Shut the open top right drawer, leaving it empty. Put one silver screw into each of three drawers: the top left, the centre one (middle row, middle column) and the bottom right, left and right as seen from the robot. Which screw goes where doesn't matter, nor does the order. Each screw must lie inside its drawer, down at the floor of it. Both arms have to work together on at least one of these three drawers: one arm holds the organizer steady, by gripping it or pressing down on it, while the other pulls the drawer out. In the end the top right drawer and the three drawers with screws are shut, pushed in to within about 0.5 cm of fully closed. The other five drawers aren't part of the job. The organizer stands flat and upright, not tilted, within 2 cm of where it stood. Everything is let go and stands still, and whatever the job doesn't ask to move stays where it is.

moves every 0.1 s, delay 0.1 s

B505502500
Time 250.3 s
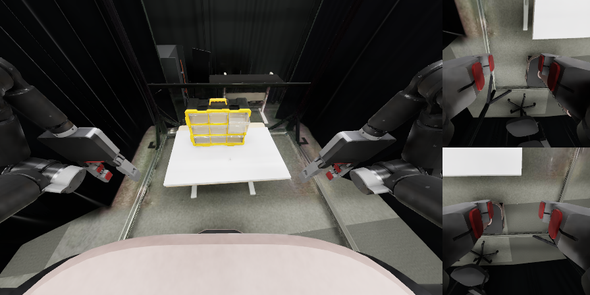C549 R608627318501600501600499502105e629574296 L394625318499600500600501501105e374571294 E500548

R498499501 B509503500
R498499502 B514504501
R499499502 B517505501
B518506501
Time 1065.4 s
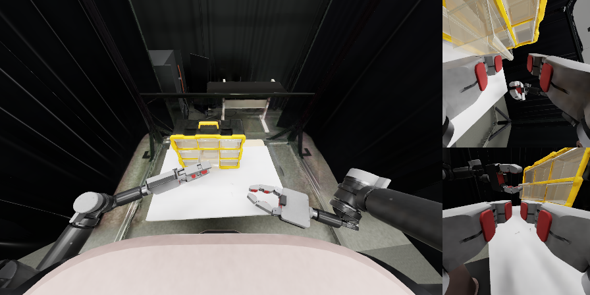C549 R535657312406504534534501594024e598603281 L484636336589508546520405478060e384625229 E500548

hold
hold
hold
hold
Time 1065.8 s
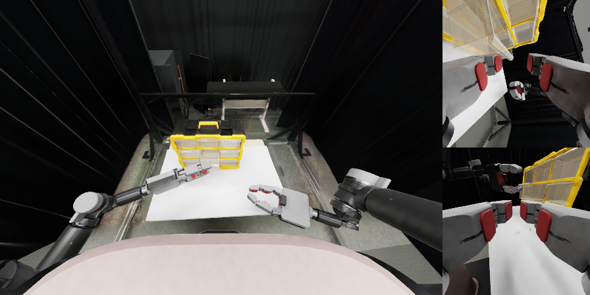C549 R535657312406504534534501594024e598603281 L484636336589508546520405478060e384625229 E500548

hold
hold
hold
L500505500
L500510500
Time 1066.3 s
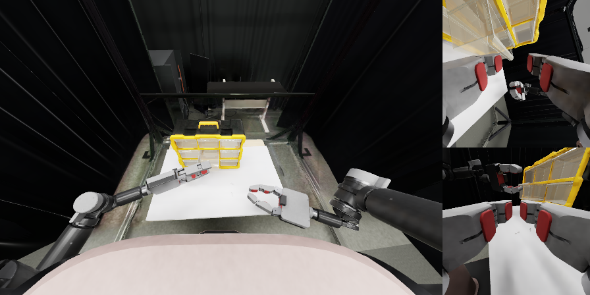C549 R535657312406504534534501594025e598603281 L484636336589508545520405477059e384625229 E500548

L500512500
L500512500
R497500506 L500507495
R494501511 L500503490
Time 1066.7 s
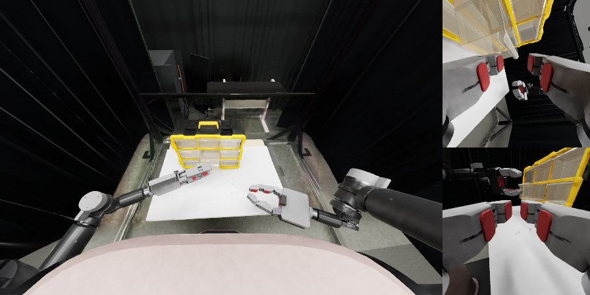C549 R535657312406504534534501594024e598603281 L484640336589508546520405477060e385625229 E500548

R493500512 L499502488
R496499507 L499501492
R496500508500501500500 L501502493499501500500
R494501511 L502504492498502500500
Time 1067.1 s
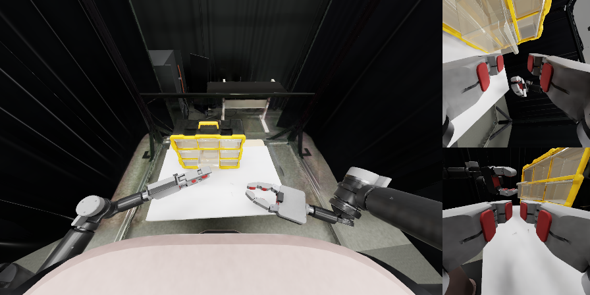C549 R533658316406504535535501594024e597602282 L484641332589508545520405477060e385625226 E500548

R493501512 L502504492498502500500
R496500508 L501502495
R496500508 L502503497497503500500
R494501511500501500500 L503505498495506500500
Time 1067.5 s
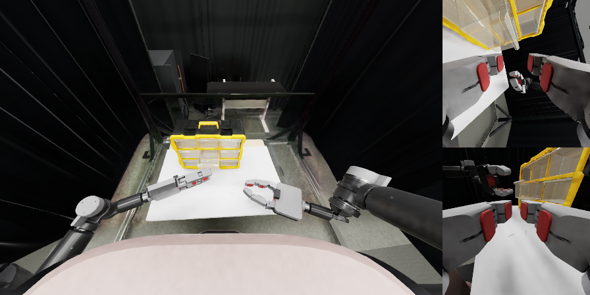C549 R531658321407504535535501594024e596601283 L485642329590509543520404479060e384625226 E500548

R493501512 L503505498495507500500
R495500507 L502502499497504500500
R496500507500501500500 L502502500497503500500
R495501511 L504505499495505500500
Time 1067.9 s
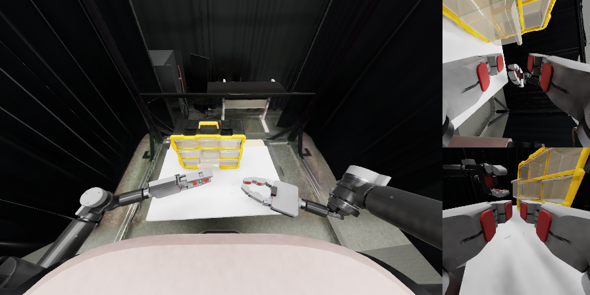C549 R529659325407505536536501593024e596601283 L486644328593511535518403483060e381624233 E500548

R494500512 L504506499495506500500
R495500508 L503503500497504500500
R496500507 L502502500498504500500
R496501508500501500500 L503503499497505500500
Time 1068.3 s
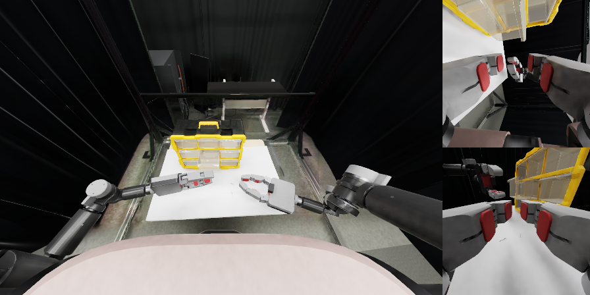C549 R527660329407504537537501593024e596600283 L488647327595513527517402487060e380623241 E500548

R496500508 L503503500496504500500
R496500508 L503503500497504500500
R496500506 L502503499498503500500
R497500505500501500500 L502502500498503500500
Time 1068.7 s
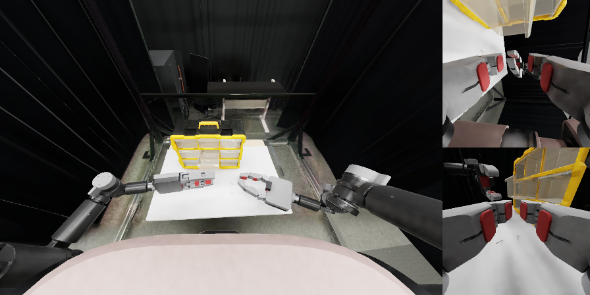C549 R525660332408504538538501593024e595600283 L489648327597514521516402491060e380622247 E500548

R497500506 L502502499497503500500
R497500505 L502501500498502500500
R498500504 L502502500498502500500
R498500504 L501502500498502500500
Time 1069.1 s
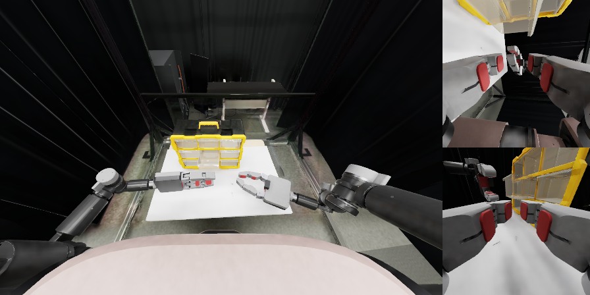C549 R524660334408504539539501592024e595600283 L490650326597515517516402493060e380620252 E500548

R498500504 L501501500498502500500
R498500504 L501501500498502500500
R498500503 L501501500
R499499503 L501501500499502500500
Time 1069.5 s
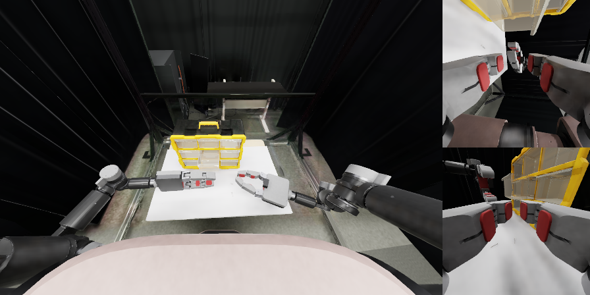C549 R523660336408504539539501592024e595600283 L490650326598515513516401496060e380619255 E500548

R499499503 L501501499
L502500500499501500500
L502501499498502500500
hold
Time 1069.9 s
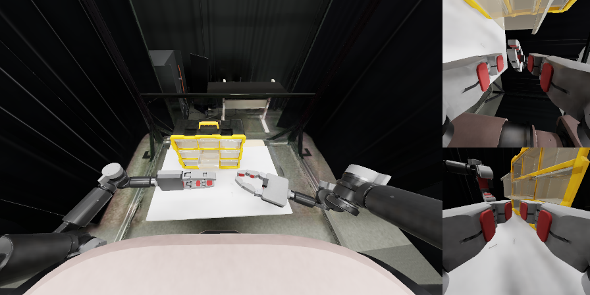C549 R522660337408504539539501592024e595600283 L491651326598515511516401497060e381618258 E500548

L501501501499502500500
L502502500498502500500
L502501500498502499500
L501501499498502499500
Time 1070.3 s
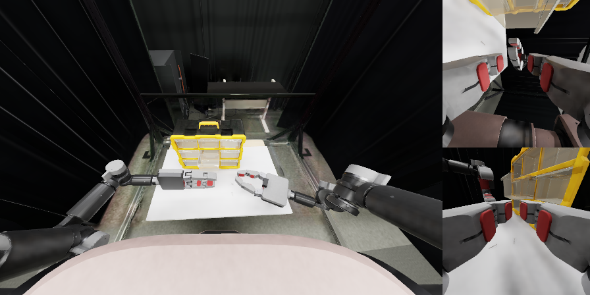C549 R522660337408504539539501592024e595600283 L492652325599515507515401498060e382617262 E500548

L501500500498502500500
L502500500
L502501500499502500500
hold
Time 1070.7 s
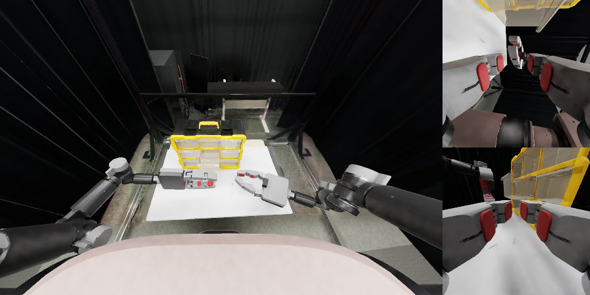C549 R522660337408504539539501592024e595600283 L492653325599515504515401500060e383615265 E500548

hold
hold
hold
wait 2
R500507500e496504502 L500507500e500506500
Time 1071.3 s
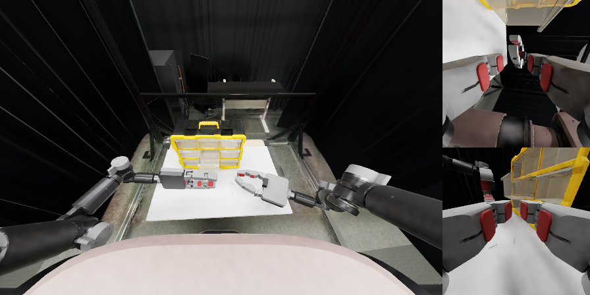C549 R522660337408504539539501592024e595601283 L492653325599515503515401500060e384615267 E500548

R500514499e496511502 L500514500e500513500
R500519499e497516501 L500518500e500517500
R500518500e497515501 L500518500e501517501
R500518500e498515501 L500518500e501517500
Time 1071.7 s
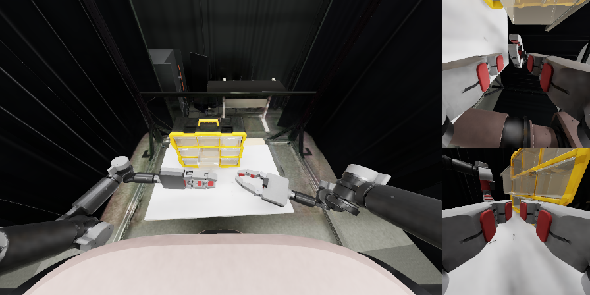C548 R520662337408504538538501592024e593602284 L490654325599515503515401500060e381616267 E500548

R500518500e498515502 L500519500e501517500
R500518500e498515502 L500518500e500517501
R500518500e497515501 L500518500e500517501
R500518500e497515501 L500519500e501516501
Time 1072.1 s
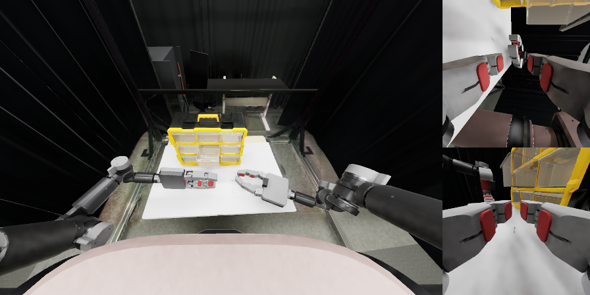C548 R522659334408504539539501592024e594599281 L492651323599515503515401500060e383613265 E500548

R500518500e498515501 L500519500e501517501
R500512500e498509501 L500512500e501511500
R500506500e498503501 L500506500e501505500
R499503500e497500502 L500503500e500502500
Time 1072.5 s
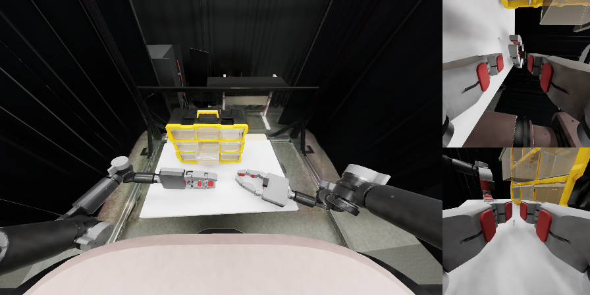C548 R523658337408504538539501592024e596598284 L493650325599515504515401501060e385612267 E500548

R499503500e497500503 L500503500e499503500
R500503499e496500504 L500503500e499505499
R500503499e496500504 L500503500e499506499
R500504501e497501502 L499505500e500504500
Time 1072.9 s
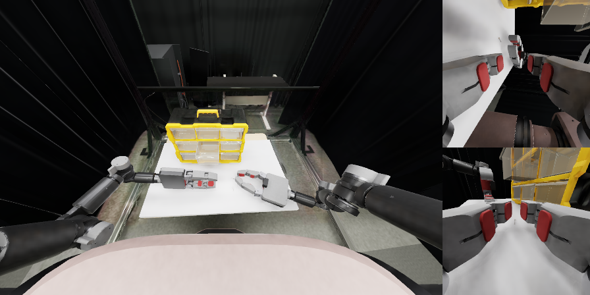C548 R523658337408504538538501592024e596598284 L493650325599515503515401500060e385612267 E500548

R500503500e498500501 L500504500e500502500
R500503500e497500502 L500503500e500503500
R500503500e497500503 L500503500e499505499
R500503499e496500504 L500503500e499505499
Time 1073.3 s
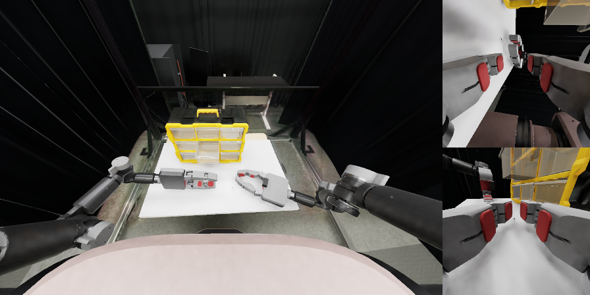C548 R525657336408504539539501592024e598597282 L495649324599515503515401500060e386610267 E500548

R500503501e497501502 L500504499e500504500
R500503500e498500502 L500503500e500502500
R500502500e497499502 L500502500e500502500
Re496498503 Le500502500
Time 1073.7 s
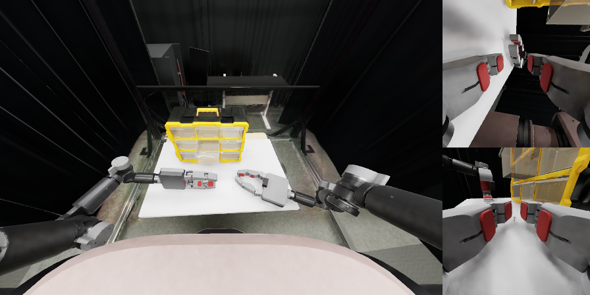C548 R525657336408504539539501592024e597597282 L495649324599515503515401501060e386610267 E500548

Re497498503 Le499502499
Re497498503 Le499502499
Re497498503 Le499502499
Re497498503
Re497498503
Re497498503
Re497498503
Re497498503
Re497498503
Re496498503
Re497498503
Re497498503
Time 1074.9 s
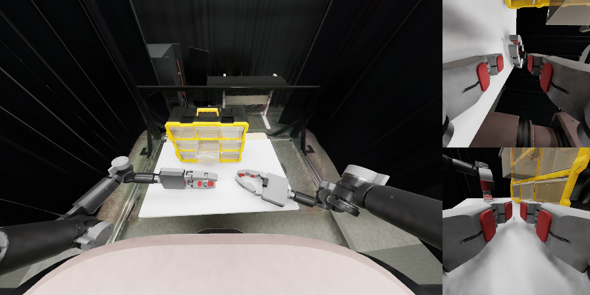C548 R525657336408504539539501592024e598597282 L495649324599515503515401501060e386610267 E500548

Re497498503
Re497498503
Re497498503
Re497498503
Re497498503
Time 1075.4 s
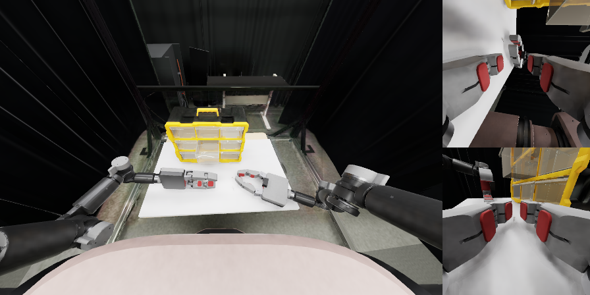C548 R525657336408504539539501592024e597597282 L495649324599515503515401501060e386610267 E500548

Re497498503
Re496498503
Re497498503
Re497498503
Re497498503
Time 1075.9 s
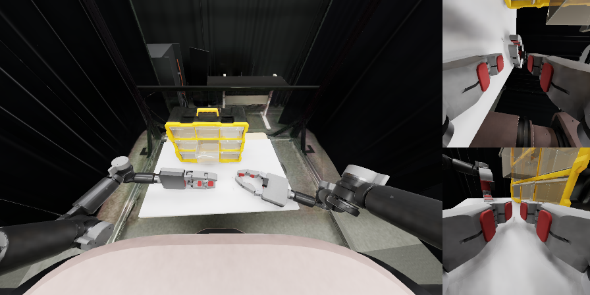C548 R525657336408504539539501592024e597597282 L495649324599515503515401501060e386610267 E500548

Re497498503
Re497498503
Re497498503
Re497498503
Re497498503
Re496498503
Re496498503
Re497498503
Re497498504
Re497498503
Re497498503
Re497498503
Re497498503
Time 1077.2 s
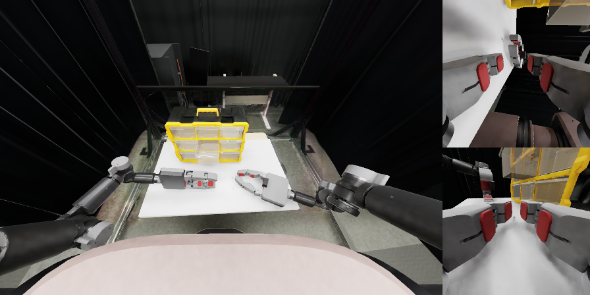C548 R525657336408504539539501592024e597597282 L495649324599515503515401501060e386610267 E500548

Re497498503
Re497498503
Re497498503
Re497498503
Re497498503
Re497498503
Re496498503
Re496498503
Re497498503
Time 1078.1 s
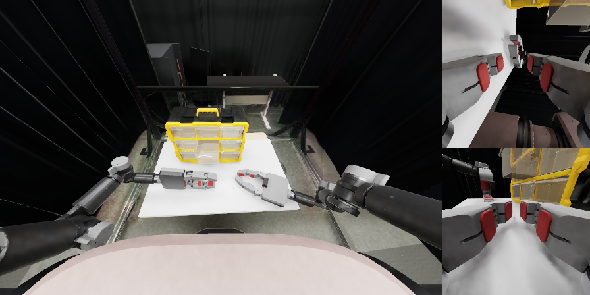C548 R525657336408504539539501592024e597597282 L495649324599515503515401501060e386610267 E500548

Re497498503
Re497498503
Re497498503
Re497498503
Re497498503
Re497498503
Re497498503
Re497498503
Re497498503
Re497498503
Re497498503
Re497498503
Re497498503
Re497498503
hold
R497502500500501499500
R495503500
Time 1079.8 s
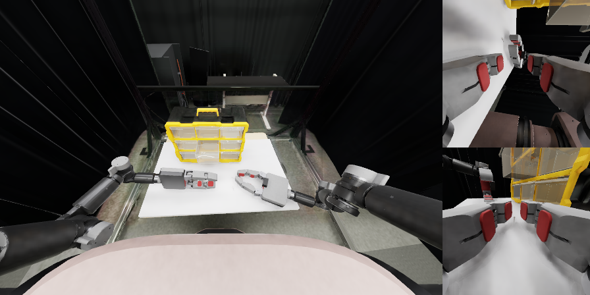C548 R525657336408504539539501592024e597597282 L495649324599515503515401501060e386610267 E500548

R494502501
R495503501
R495502500
R497501500
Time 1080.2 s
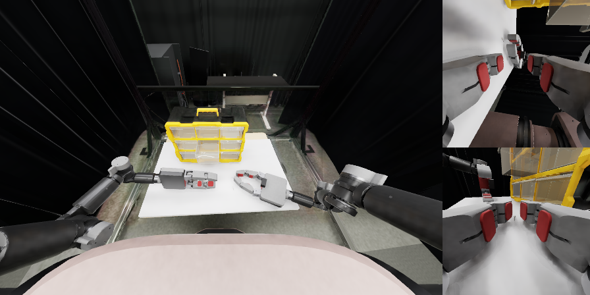C548 R523658337408505540540501592024e596597282 L495649324599515503515401501060e386610267 E500548

R498502500
R497502501
R497502501
R497502500
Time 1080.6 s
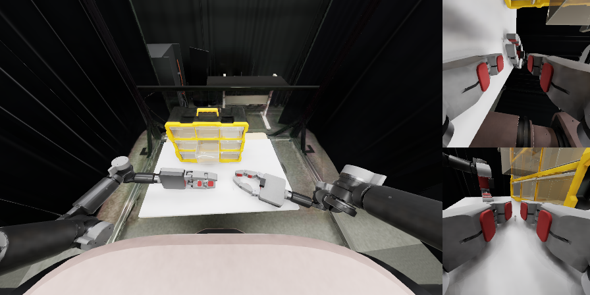C548 R522659337408505540540501592024e595597282 L495649324599515503515401501060e386610267 E500548

R497502500
R498501500
R498501500
R498502501
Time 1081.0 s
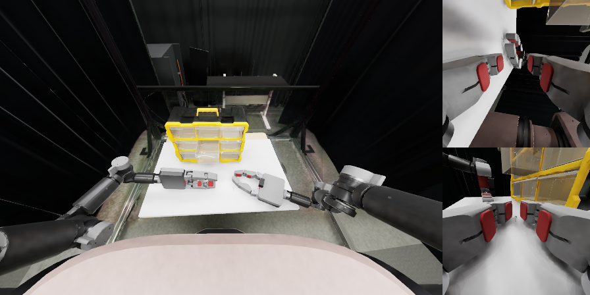C548 R520659337408505540540501592024e595597282 L495649324599515503515401501060e386610267 E500548

R497502501
R498501500
R498501500
R498502500
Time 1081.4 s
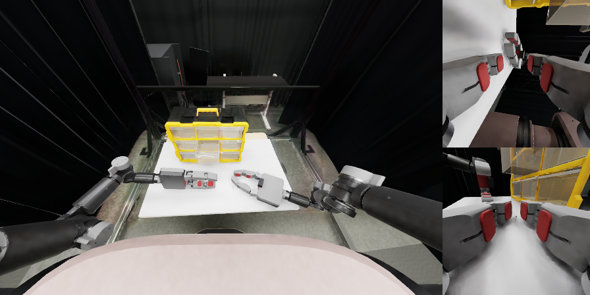C548 R520659337409505540540501592024e595597281 L495649324599515503515401501060e386610267 E500548

R498502501
R499502501
R499502500
R499502500
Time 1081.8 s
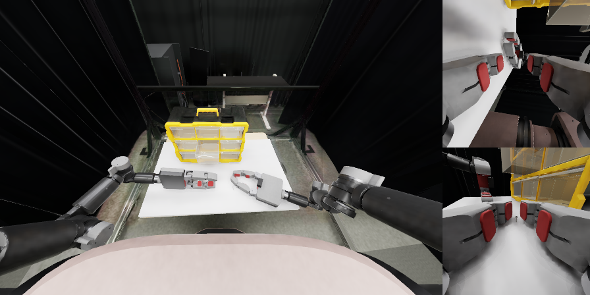C548 R518660337408505540540501592024e595598281 L495649324599515503515401501060e386610267 E500548

hold
hold
hold
hold
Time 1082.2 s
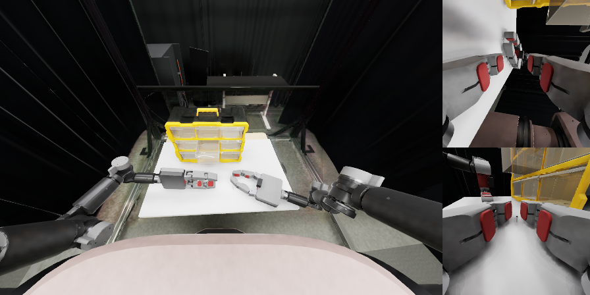C548 R518660337408505540540501592024e595598281 L495649324599515503515401501060e386610267 E500548

hold
hold
hold
hold
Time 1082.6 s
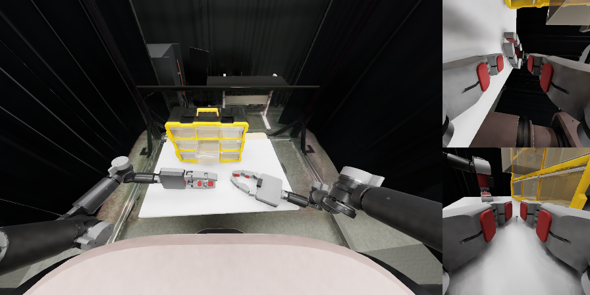C548 R518660337408505540540501592024e595598281 L495649324599515503515401501060e386610267 E500548

hold
hold
hold
hold
hold
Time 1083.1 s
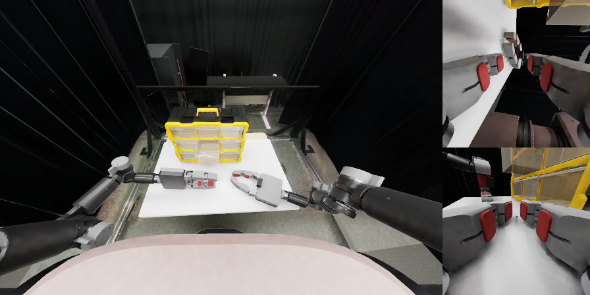C548 R518660337408505540540501592024e595598281 L495649324599515503515401501060e386610267 E500548

hold
hold
hold
hold
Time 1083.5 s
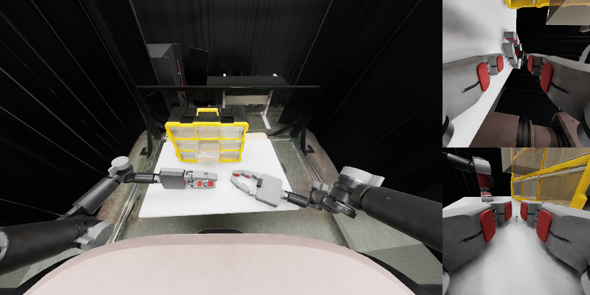C548 R518660337408505540540501592024e595598281 L495649324599515503515401501060e386610267 E500548

hold
hold
hold
hold
hold
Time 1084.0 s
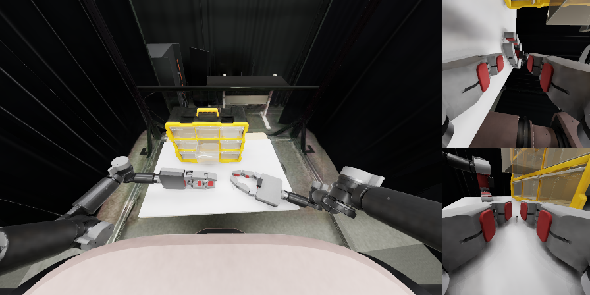C548 R518660337408505540540501592025e595598281 L495649324599515503515401501060e386610267 E500548

hold
hold
hold
hold
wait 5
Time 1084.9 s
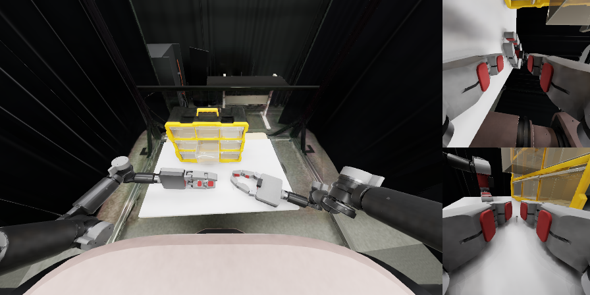C548 R518660337408505540540501592024e595598281 L495649324599515503515401501060e386610267 E500548

hold
hold
hold
hold
hold
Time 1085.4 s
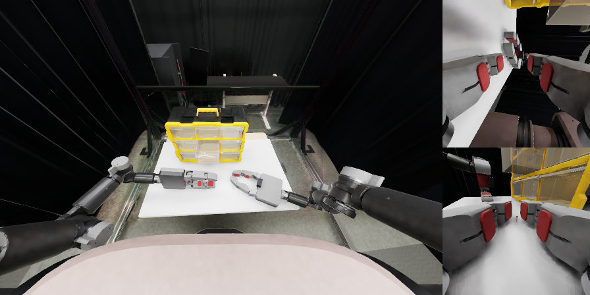C548 R518660337408505540540501592024e595598281 L495649324599515503515401501060e386610267 E500548

hold
hold
hold
hold
hold
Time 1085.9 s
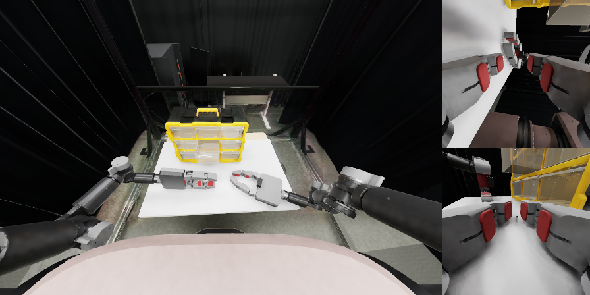C548 R518660337408505540540501592024e595598281 L495649324599515503515401501060e386610267 E500548

hold
hold
hold
hold
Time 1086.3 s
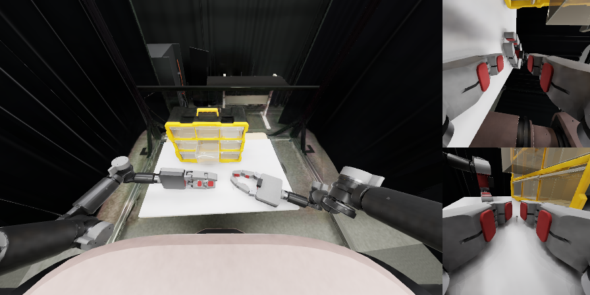C548 R518660337408505540540501592024e595598281 L495649324599515503515401501060e386610267 E500548

hold
hold
hold
hold
hold
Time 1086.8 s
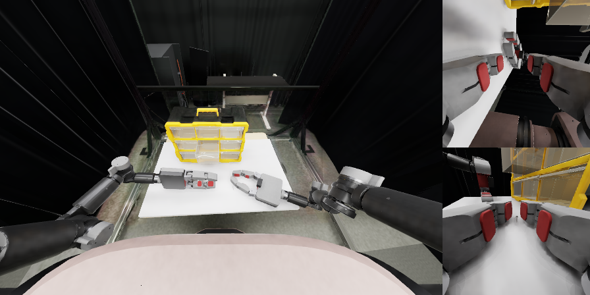C548 R518660337408505540540501592025e595598281 L495649324599515503515401501060e386610267 E500548

hold
hold
hold
hold
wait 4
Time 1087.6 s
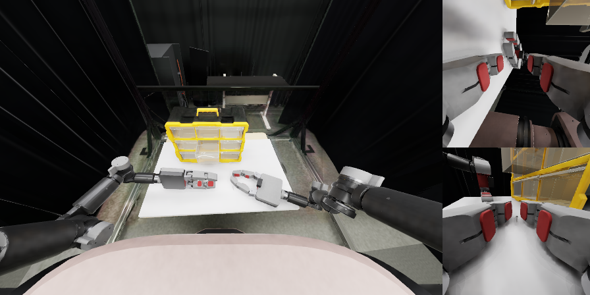C548 R518660337408505540540501592024e595598281 L495649324599515503515401501060e386610267 E500548

R499501501
R498502501
R498502501
R499502501
